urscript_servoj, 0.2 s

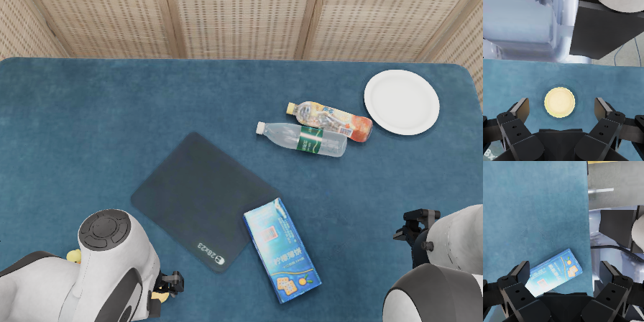R joints 1 -40 -1 -154 0 112 44, 323 -248 293, -3 1 -100, -100 -1 3, 85. L joints -29 -12 18 -174 -3 149 115, 230 181 56, -25 -4 -97, -18 98 0, 80. Camera 250 8 867, 35 3 -94, 13 -99 2
servoj([0.0142, -0.6998, -0.0139, -2.6933, 0.0042, 1.9600, 0.7741]) # right
rq_move(0) # right
servoj([-0.5139, -0.2038, 0.3168, -3.0343, -0.0572, 2.6032, 2.0153]) # left
rq_move(15) # left

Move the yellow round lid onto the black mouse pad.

servoj([-0.5517, -0.1282, 0.3319, -3.0168, -0.1133, 2.6478, 2.0982]) # left
